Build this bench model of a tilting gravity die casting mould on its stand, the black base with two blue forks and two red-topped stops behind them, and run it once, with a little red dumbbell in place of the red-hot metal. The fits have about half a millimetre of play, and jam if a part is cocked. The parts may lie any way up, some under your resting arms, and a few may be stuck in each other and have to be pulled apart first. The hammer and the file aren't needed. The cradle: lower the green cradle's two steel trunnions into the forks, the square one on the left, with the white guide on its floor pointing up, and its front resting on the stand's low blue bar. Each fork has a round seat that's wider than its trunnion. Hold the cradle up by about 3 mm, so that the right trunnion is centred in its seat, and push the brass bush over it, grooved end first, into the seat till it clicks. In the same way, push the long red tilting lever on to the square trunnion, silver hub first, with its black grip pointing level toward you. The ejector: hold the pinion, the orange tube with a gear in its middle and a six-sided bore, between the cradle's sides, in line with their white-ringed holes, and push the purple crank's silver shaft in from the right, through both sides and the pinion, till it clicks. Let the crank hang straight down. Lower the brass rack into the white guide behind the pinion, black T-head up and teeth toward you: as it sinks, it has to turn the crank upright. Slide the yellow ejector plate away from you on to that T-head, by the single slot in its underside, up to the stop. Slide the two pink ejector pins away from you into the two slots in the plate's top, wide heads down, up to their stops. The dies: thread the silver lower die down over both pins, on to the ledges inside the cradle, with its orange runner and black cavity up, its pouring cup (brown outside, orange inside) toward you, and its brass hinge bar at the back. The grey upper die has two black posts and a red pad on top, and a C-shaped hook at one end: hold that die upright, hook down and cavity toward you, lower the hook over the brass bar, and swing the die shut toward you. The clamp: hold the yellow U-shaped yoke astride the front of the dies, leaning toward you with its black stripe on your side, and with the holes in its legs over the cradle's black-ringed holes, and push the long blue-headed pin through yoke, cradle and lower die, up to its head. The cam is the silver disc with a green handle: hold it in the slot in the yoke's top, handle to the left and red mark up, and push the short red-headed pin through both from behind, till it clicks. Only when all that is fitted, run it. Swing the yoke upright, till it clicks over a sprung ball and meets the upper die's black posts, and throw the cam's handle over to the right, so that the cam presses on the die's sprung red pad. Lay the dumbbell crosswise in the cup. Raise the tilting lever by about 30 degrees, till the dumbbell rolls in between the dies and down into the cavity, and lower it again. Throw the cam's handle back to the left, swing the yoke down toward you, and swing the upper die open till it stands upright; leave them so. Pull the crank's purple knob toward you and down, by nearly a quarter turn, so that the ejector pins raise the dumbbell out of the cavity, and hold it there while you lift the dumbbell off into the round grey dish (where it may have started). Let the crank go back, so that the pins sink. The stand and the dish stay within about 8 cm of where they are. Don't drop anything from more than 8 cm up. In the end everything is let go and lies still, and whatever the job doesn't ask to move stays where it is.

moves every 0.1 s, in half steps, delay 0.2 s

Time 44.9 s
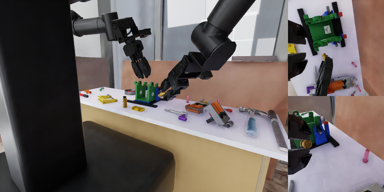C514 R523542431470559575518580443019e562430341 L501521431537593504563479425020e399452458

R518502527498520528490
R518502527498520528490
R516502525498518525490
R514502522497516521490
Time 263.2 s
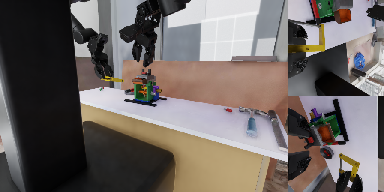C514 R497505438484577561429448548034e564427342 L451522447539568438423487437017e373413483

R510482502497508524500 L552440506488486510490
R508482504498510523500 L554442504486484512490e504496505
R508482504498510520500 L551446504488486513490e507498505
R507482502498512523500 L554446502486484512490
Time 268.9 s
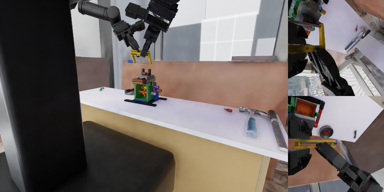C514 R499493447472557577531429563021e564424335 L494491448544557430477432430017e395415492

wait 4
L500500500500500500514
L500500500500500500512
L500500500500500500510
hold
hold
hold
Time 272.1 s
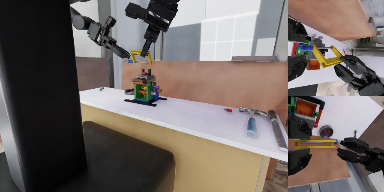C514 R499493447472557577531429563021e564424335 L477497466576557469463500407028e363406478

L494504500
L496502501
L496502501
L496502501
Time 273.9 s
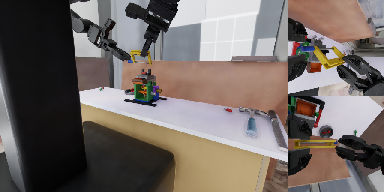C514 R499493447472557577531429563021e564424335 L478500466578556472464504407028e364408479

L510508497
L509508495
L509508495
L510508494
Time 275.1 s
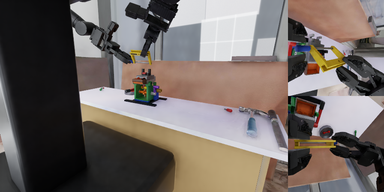C514 R499493447472557577531429563021e564424335 L483504464578556472463504407028e368413480

L500502500500500500472
L502502499500500500472
L502500499500500500481
L502500499500500500485
L502500499500500500485
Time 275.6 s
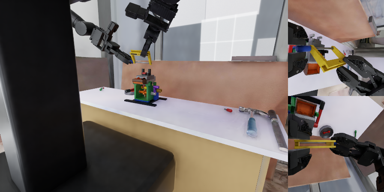C514 R499493447472557577531429563021e564424335 L483504464578556472464504407015e368413480

L502500499500500500485
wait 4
R504500499 L493498504
R510500497 L485498507
R515500496 L479498510
R515502496 L479500510
R512502495 L479500510
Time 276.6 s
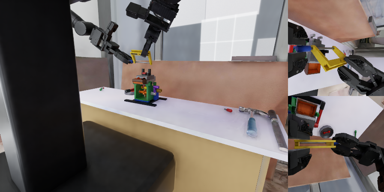C514 R500493446472557577531429563021e565423334 L481504464578556472463504407016e367412480

R515502496 L479500510
R515502496 L479500510
R515502496 L479498510
R513500494 L479498510
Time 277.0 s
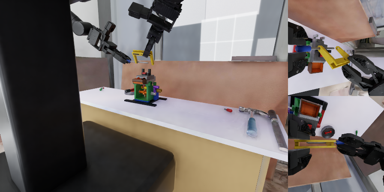C514 R503493445472557577531429563021e565420333 L478504466578556472463504407016e365410479

R515500496 L479500510
R515502496 L477500509
R515502496 L477500509
R515502496 L479500510
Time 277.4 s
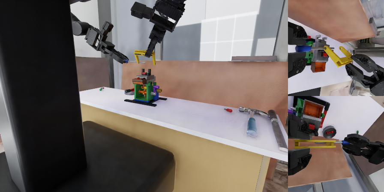C514 R505493444472557577531429563021e566418332 L474503467578556472463504407016e363409478

R515502496 L479498510
R513500497 L479498510
R513500497 L482500510
R510500497 L485500507
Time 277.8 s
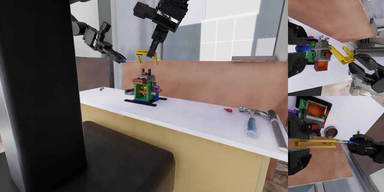C514 R507493443472557577531429563021e567416331 L470503469578556472463504407016e362407477

R509502498 L487500506
R509500498 L487500506
R510500497 L487498506
R510500499 L488500508
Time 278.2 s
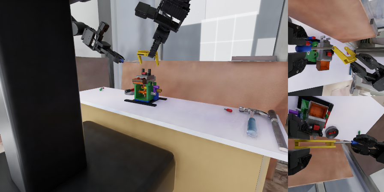C514 R509494443472557577531429563021e567415330 L468503470578556472464504407016e361406477

R506500500 L494500505
L497500503
hold
hold
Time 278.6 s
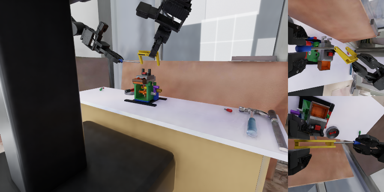C514 R510494442472557577531429563021e567415330 L467503470578556472464504407016e361406477

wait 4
R485506495496506495490 L493528501499504498490
R467512489492512491490 L487558503497510497490
R449510483490510495490 L487564500497510500490
R453526482492510496490 L488562502497508500490
R463540484493510495490 L490560501496510498490
R463544481492508496490 L489560499497510500490
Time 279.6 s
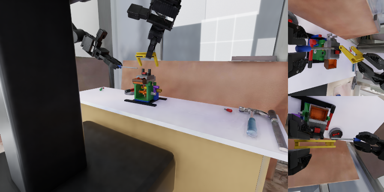C514 R506495441482561577531429563021e564422332 L464513471577554467458503409016e365413478

R478528487493504498490 L497534500
R484524490494502500490 L499528498499502498490
R490526495497504497490 L497528497499504498490
R485526492 L496530498497504500490
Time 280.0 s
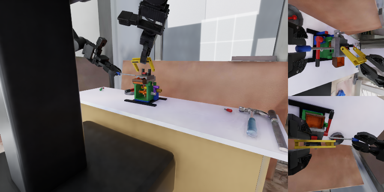C514 R501502440488564576532431564021e558431334 L462522472576553462454502411016e371421478

R488522492496502498490 L498522501499504498490
R492518494 L500520500
R490514495 L502514499
R492512494497502500490 L502512499499502498490
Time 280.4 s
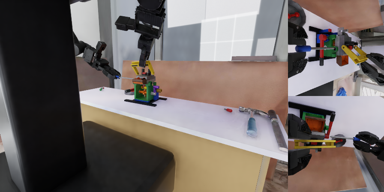C514 R500506439491566575532431565021e556435335 L461527472575552459451501413016e375426477

R490510495 L503510500
R490512495 L504510502500502500490
R493512495 L503510500
R492508496500502500490 L504506502e505514490
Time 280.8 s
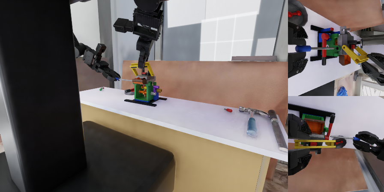C514 R499508439492566574532431565021e554436336 L460530471574552458450501413016e377429476

R492504496 L504502499
R493504495 L504500502
R497502497 L504500502
R496502498 L506500500
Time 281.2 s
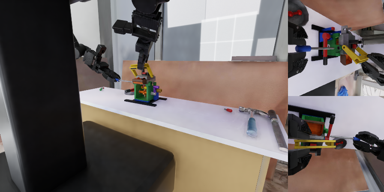C514 R498509438492566574532431565021e553437336 L460531471574552457450501414016e378430475

R496502498 L504498499
R496502498 L504498499
R496502498 L506498500
R496500498 L504500502
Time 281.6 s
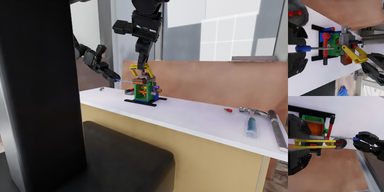C514 R498509438492566574532431565021e553437336 L460531471574552457450501414016e378430475

hold
L504498502
L504498499
L504498499
L504498502
L504500502
hold
L504498502
L504498499
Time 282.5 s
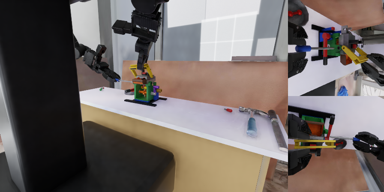C514 R498509438492566574533431565021e553437336 L460531472574552457450501414016e378430475

L504498499
L506498500
L504498502
L504498502
L504498502
L504498502
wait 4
R500506500
R500512500498498501490
R501514502
R507512502
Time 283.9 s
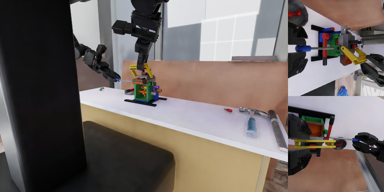C514 R497510438492567574533432565021e553438336 L461531472574552457450501414016e378430475

R507512502
R503510500
R504506499
R506502500
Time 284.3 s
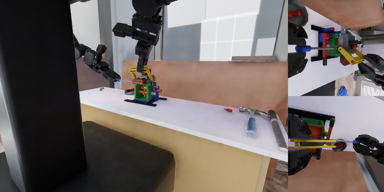C514 R498512438491567574533432566021e553438336 L461531472574552458450501414016e378430475

R510502499
R513502497
R509508498
R504512499
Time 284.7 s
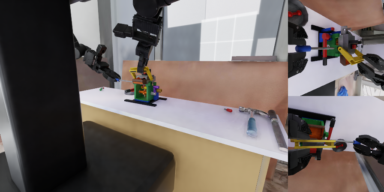C514 R498513438491567574533432566021e553437335 L461531472574552458450501414016e378430475

R504512499
R506512500504500507490
R507512499508500512490
R509510498506500510490
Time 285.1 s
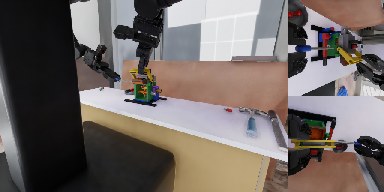C514 R498514437490566574533432565021e553437335 L461531472574552457450501414016e378430475

R507512499
R506512500
R503510500
R503506500
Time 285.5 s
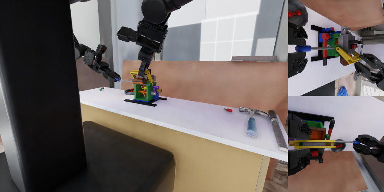C514 R499517437486563576537432563021e555435333 L461531472574552457450501414016e378430475

hold
hold
hold
hold
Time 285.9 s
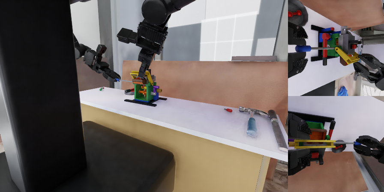C514 R499518437486563576538432563021e554435333 L461531472574552457450501414016e378430475

hold
hold
R504498502
R504498502501498502490
R504498502
R504500502
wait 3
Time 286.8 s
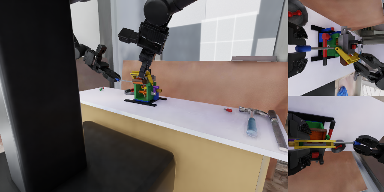C514 R499518437485563576538432563021e555434332 L461531472574552457450501414016e378430475

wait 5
L499502498502502496490
L499502498505502490490
L500504494503500495490
L504504492
L505500493
L503500495
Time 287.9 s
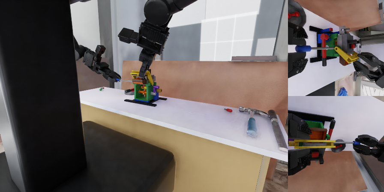C514 R499518437485563576538432563021e555434333 L462531471576550458450505414016e379432474

L506502495
L503502495
hold
hold
